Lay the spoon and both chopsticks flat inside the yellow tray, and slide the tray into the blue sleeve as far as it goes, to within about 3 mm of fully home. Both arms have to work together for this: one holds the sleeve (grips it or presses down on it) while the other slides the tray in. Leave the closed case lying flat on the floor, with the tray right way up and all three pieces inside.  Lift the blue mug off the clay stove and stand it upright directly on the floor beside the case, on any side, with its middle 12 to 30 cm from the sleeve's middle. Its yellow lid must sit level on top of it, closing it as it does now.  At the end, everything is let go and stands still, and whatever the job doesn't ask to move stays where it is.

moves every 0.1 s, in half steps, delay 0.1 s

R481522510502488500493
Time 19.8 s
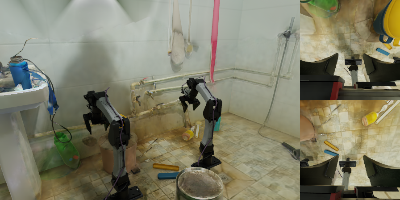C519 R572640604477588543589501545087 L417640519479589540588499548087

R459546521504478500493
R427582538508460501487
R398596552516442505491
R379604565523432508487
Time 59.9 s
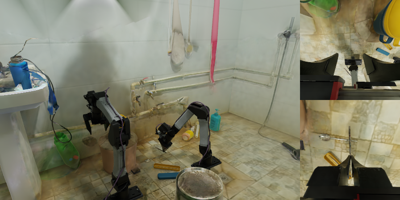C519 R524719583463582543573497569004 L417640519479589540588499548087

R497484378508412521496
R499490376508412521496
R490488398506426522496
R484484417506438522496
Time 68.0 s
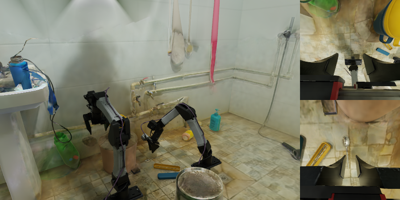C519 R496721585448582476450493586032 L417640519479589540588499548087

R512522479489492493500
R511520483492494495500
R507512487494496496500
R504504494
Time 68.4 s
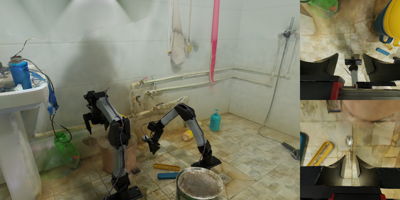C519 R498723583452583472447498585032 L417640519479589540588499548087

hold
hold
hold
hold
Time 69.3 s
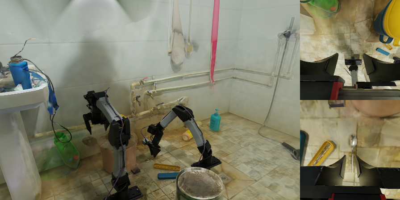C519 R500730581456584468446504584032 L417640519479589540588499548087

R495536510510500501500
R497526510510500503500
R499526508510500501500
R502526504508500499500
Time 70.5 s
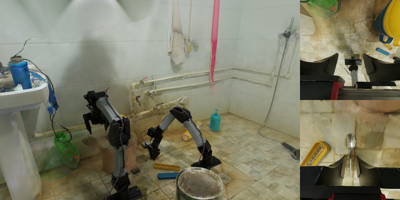C519 R499737583455584469446501584032 L417640519479589540588499548087

R508510501
R508510501
R508510501
R508510501
R508510501
R508510501
R508510501
R508508501504500498468
R508510501504500498468
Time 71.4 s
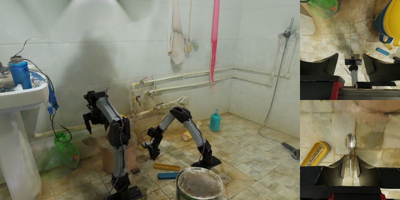C519 R498737583454584470446500584025 L417640519479589540588499548087

R510508497502502496483
R512508493
R514508493
R514508493498500494500
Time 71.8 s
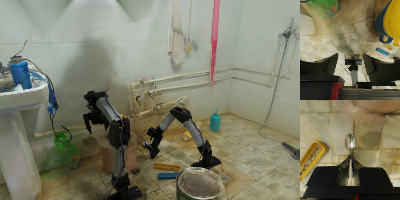C519 R498737584453584472446498584005 L417640519479589540588499548087

R514480493
R514452493498502494496
R521404484500510494496
R530356474498518496496
R540348451500540502496
R547366430498558504496
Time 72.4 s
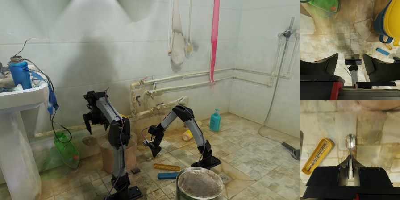C519 R502728582455585474449499586005 L417640519479589540588499548087

R559418411496572502496
R552452418496580504496
R541482431499586508496
R532496441503588514496
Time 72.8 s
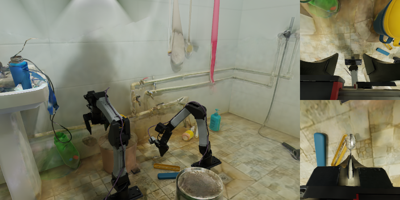C519 R517719566454588486476503597005 L417640519479589540588499548087

R513502461505578518496
R496500476506568520496
R470482502508550523496
R457468513508534525496
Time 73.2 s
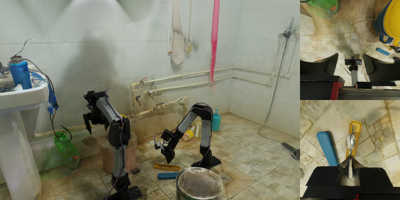C519 R528726556457590501507502600005 L417640519479589540588499548087

R453460518506520526496
R457460515506512522496
R463464511504508520496
R467466509503506518496
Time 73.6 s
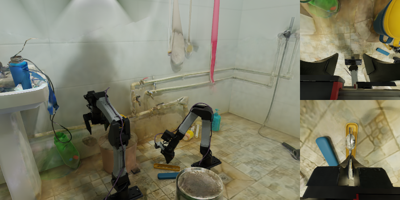C519 R526725557454588507516500599005 L417640519479589540588499548087

R470470506503504516496
R478480504503502510496
R488490501
R492494501
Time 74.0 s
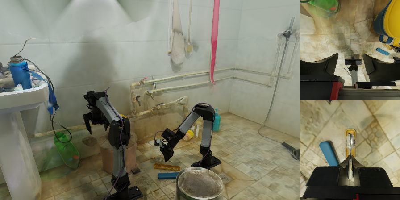C519 R523722558449585510519500598005 L417640519479589540588499548087

R494496502
R494496502
R494496502
R494494502
R494496502
R494496502
hold
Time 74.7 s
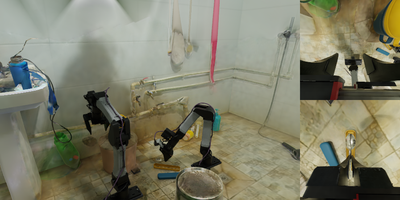C519 R523722558448585510519500598005 L417640519479589540588499548087

hold
hold
R504502500
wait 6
R502516500
R500532498
R500548498500500498496
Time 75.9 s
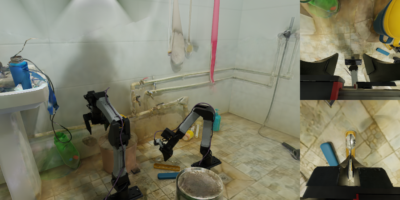C519 R522721558447584510519500598005 L417640519479589540588499548087

R502564498
R506560496
R510550495
R510540495
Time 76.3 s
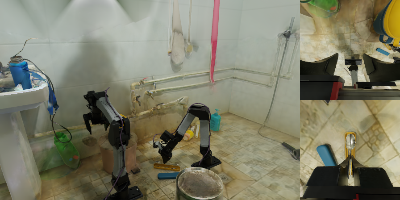C519 R521727558448585510519500598005 L417640519479589540588499548087

R510538495
R515542493
R517542493498502494496
R519536492498502494496
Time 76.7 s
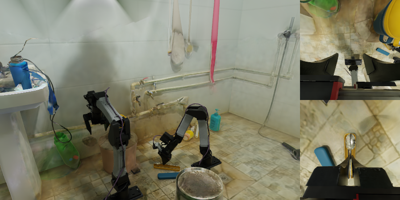C519 R520730559447584510519500598005 L417640519479589540588499548087

R517530493
R517524493
R519526492500500494496
R521526492497500492496
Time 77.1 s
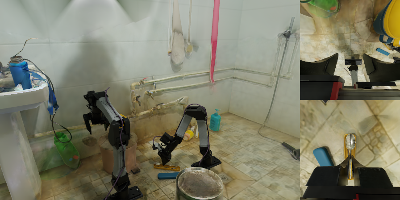C519 R519731559446584511519500598005 L417640519479589540588499548087

R521526490497500492496
R521522492498500494496
R514512495
R504504498
